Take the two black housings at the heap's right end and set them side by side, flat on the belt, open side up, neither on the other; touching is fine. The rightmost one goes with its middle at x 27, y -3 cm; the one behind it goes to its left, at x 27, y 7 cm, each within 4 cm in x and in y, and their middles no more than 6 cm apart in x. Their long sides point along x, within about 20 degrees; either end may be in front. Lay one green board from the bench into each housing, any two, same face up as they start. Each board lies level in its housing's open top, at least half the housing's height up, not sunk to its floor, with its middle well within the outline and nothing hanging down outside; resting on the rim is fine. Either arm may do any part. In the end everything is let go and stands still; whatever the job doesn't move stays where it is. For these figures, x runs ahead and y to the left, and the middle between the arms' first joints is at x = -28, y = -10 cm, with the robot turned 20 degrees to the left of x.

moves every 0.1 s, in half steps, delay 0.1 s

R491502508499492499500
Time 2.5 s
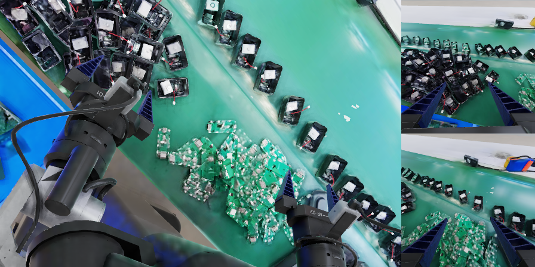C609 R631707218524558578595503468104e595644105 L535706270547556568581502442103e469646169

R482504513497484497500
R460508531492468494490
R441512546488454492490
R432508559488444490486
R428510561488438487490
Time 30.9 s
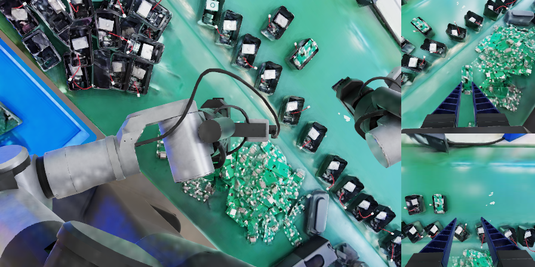C609 R655714261527592528571501429060e661633186 L592726243561579501501500400025e489671224

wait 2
L507498513500494500490
L513496523500488500490
L530492554500474500490
L544488577500460500490
L553486596501452499490
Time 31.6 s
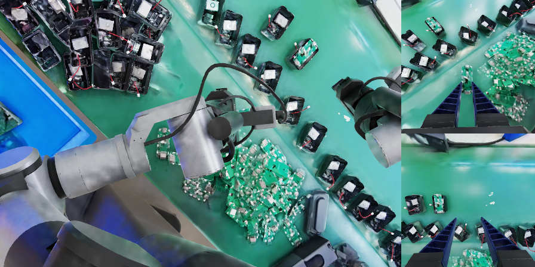C609 R655714261527592528571501429060e661633186 L596725251560579510516500401025e495672224

L557488603500448497490e577500527
L558492607500448497490e582492542
L561492607504450499490
L559500603501450499490
L557506600500450500490e592460562
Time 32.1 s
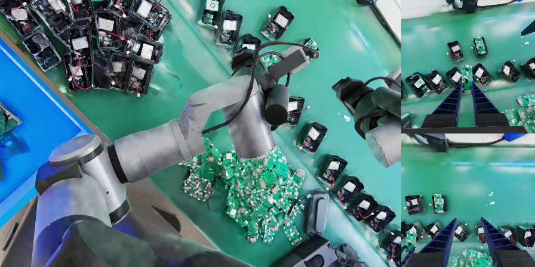C609 R655714261527592528571501429060e661633186 L613722282548577541565500424025e518670230

L543512580501460501490e571452574
L537510561504474502490
L521514535501484501490
Re501500499 L511506515e516480526
L507506507501496501490
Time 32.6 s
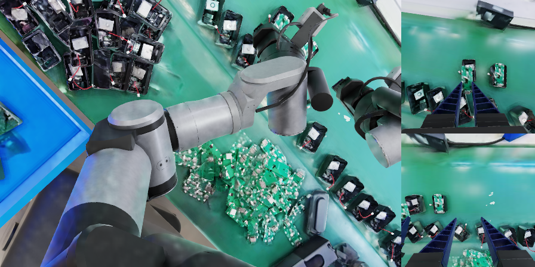C609 R655714261527592528571501429060e661633186 L620725295537577552582499442025e533662240

L505502509
L506500500
hold
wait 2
L510504505
L516508512501502499490
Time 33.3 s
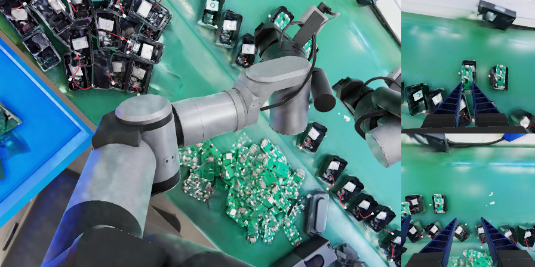C609 R655714261527592528571501429060e661633186 L622725297536577553583500444025e535659242

L520514519501504499490
Re501500499 L511512512e510480523
L512512513
L509516513503502500490
L501518504
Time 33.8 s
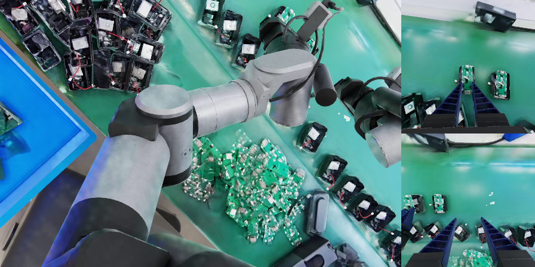C609 R655714261527592528571501429060e661633186 L626728300538576553581499442025e539655246

L496510501501500501514e501488516
L500500500500500500512e499486520
L501496504501502501508
hold
L499488499
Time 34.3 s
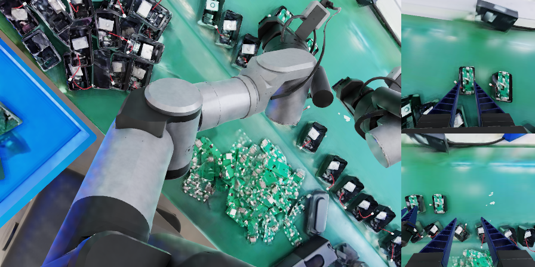C609 R655714261527592528571501429060e661633186 L626730301538576553582500442036e539653248

L496478496
L488456490500500500512
L479440484500500500512
L482446484500502497516e460490539
L485460484499502499510e469484537
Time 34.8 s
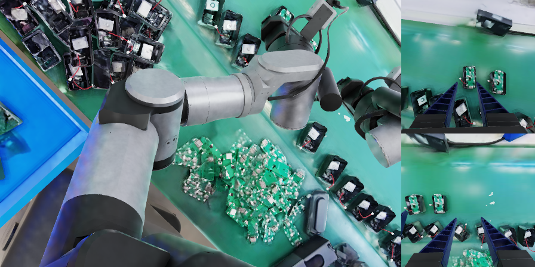C609 R655714261527592528571501429060e661633186 L622720299537576553582500443049e534654251

L489474491501502501508
L498482491
L496494498
hold
hold
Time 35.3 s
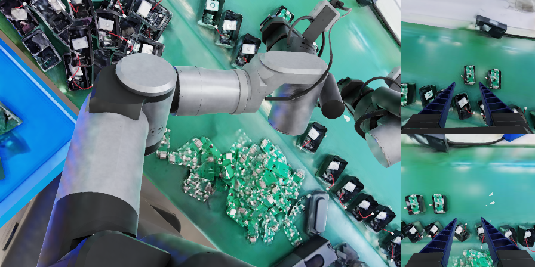C609 R655714261527592528571501429060e661633186 L620715297538576553582500442059e530652256

hold
hold
hold
hold
hold
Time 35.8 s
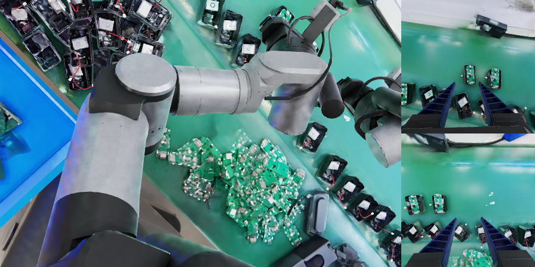C609 R655714261527592528571501429060e661633186 L620715297538576553582500442059e530652256

hold
hold
hold
hold
hold
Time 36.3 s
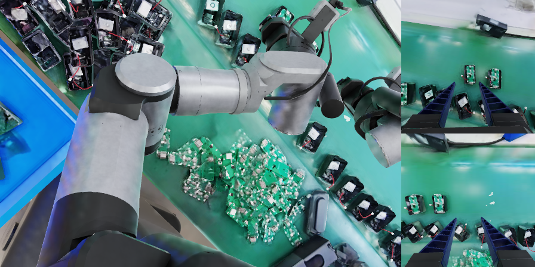C609 R655714261527592528571501429060e661633186 L620715297538576553582500442059e530652256

hold
hold
hold
hold
hold
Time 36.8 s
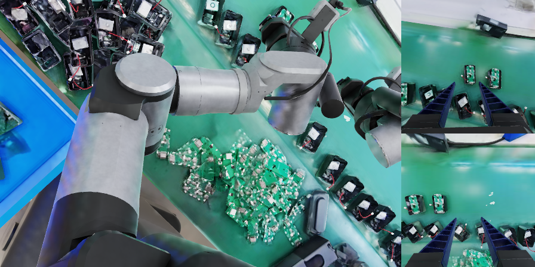C609 R655714261527592528571501429060e661633186 L620715297538576553582500442059e530652256

done
